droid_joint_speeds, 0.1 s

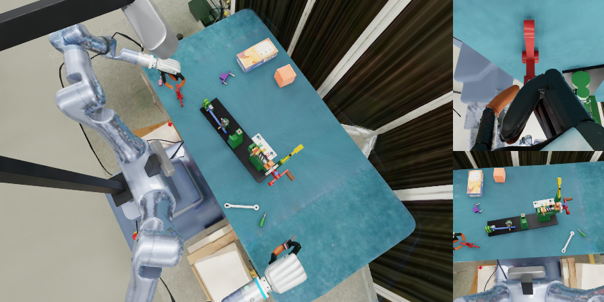R joints -43 -98 99 -106 161 31 86, 306 -428 276, 45 69 -56, 83 -10 54, 17, tips -34 96 111, -58 112 138, -43 77 79, -57 76 66, -73 78 56. L joints -9 -69 -9 -57 131 67 -54, 261 376 72, -23 -74 -63, 96 -29 0, 26, tips 13 94 119, 35 123 141, 30 83 80, 44 81 69, 59 84 56. Camera 197 -224 1051, 12 20 -97, 87 -50 0

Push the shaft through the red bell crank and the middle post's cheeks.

[0.00, 0.00, 0.00, 0.00, 0.00, 0.00, 0.00, 1.00, 0.000, 0.000, 0.000, 0.000, 0.000, 0.000, 0.000, 0.000, 0.000, 0.000, 0.000, 0.000, 0.000, 0.000, 0.000, 0.00, -0.03, 0.00, -0.08, -0.03, -0.09, 0.03, 0.68, 0.000, 0.000, 0.000, 0.000, 0.000, 0.000, 0.000, 0.000, 0.000, 0.000, 0.000, 0.000, 0.000, 0.000, 0.000]
